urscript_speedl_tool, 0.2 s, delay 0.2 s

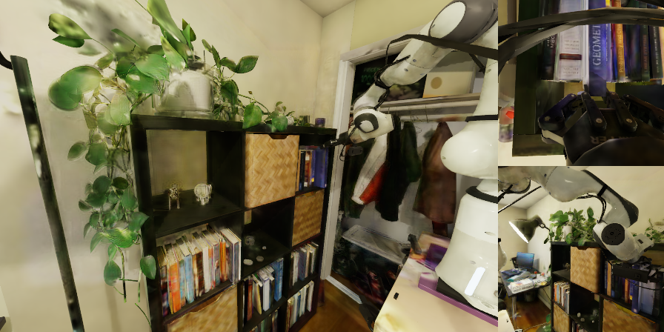R 457 69 1037, -57 41 72, -78 0 -62, 29. Camera -46, 0 19 98, 100 -2 0

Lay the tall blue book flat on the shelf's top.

speedl(in_tool([0.000, 0.000, 0.000, 0.00, 0.00, 0.00]), a=5)
rq_move(255)
